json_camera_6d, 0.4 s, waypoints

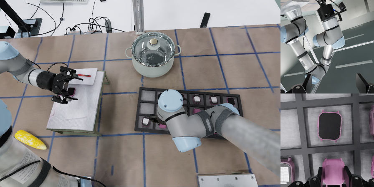R 115 150 776, 5 41 91, 99 13 -11, 38. L -235 -16 583, 92 23 -31, 25 -97 2, 75. Camera 813, -5 -41 -91
{"right": {"position": [0.115, 0.150, 0.776], "rotation": [0.161, -0.903, 0.399, 0.986, 0.126, -0.112], "gripper": 0.038}, "left": {"position": [-0.235, -0.016, 0.583], "rotation": [0.298, 0.092, 0.950, 0.249, -0.968, 0.015], "gripper": 0.075}}

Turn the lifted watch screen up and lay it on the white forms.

{"right": {"position": [0.049, 0.098, 0.688], "rotation": [0.136, -0.944, 0.300, 0.957, 0.203, 0.208], "gripper": 0.019}, "left": {"position": [-0.235, -0.016, 0.583], "rotation": [0.298, 0.093, 0.950, 0.248, -0.969, 0.017], "gripper": 0.074}}
